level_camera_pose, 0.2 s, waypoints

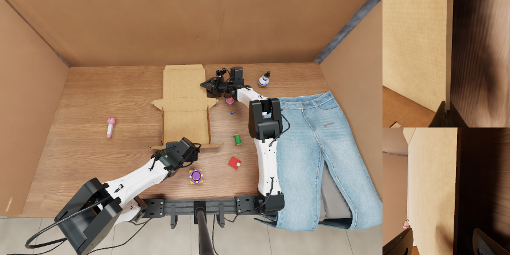R 58 785 539, -90 35 28, 37 93 6, 45. L -79 770 200, -3 85 52, 2 52 -85, 2. Camera 826, -1 93 36, 100 1 0
R515696385410535528537593506045 L480693300497585552502552415002

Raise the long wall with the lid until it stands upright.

R515696385410534528537593505046 L482692303500594535501535406000
